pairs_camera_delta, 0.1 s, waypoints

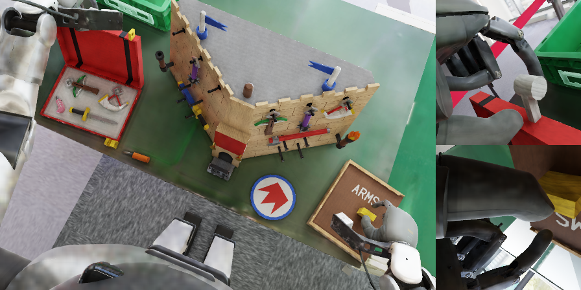R 406 183 881, 0 24 97, 58 -79 19, 30, tips 97 96 121, 80 155 119, 44 105 59, 26 112 67, 5 111 69. L -334 -341 881, 2 20 98, -17 97 -20, 37, tips 47 -97 137, 37 -164 131, 12 -108 69, -7 -113 76, -29 -111 74. Camera 974, 0 -24 -97

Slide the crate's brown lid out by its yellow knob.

R: position x=-2 y=+5 z=+9 rotation rx=-0.6 ry=-0.4 rz=+0.1 grip=+4 thumb thumb_x=+0 thumb_y=+1 thumb_z=+0 index index_x=+0 index_y=-2 index_z=+0 | L: position x=-1 y=-4 z=-13 rotation rx=+0.2 ry=+0.2 rz=-0.1 grip=+4 thumb thumb_x=+0 thumb_y=-1 thumb_z=+0 index index_x=+0 index_y=+0 index_z=+0
